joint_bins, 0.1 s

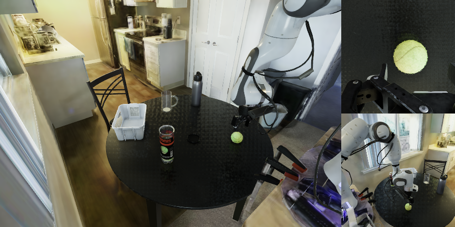R joints -14 52 -3 -124 21 174 -25, 463 -173 112, -2 0 -100, 17 99 0, 88. Camera 64 635 752, 67 -50 -55, -60 -80 -1

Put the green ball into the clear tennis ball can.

128 129 128 129 128 128 128 254
